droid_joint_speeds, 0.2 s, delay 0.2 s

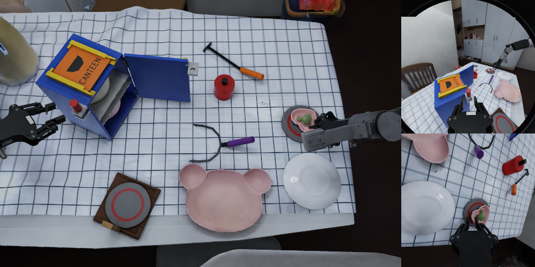R joints 44 63 -70 -94 -4 7 45, 441 -237 46, 30 32 -90, 91 19 38, 15. L joints 60 77 -41 -91 -64 -8 -56, 404 368 252, 57 -73 -38, -78 -62 0, 32. Camera 116 73 856, 37 -1 -93, -1 -100 0

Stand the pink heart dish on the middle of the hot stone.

[0.00, -0.04, -0.02, 0.05, -0.03, -0.03, -0.01, 0.87, 0.00, 0.00, 0.00, 0.00, 0.00, 0.00, 0.00, 0.52]
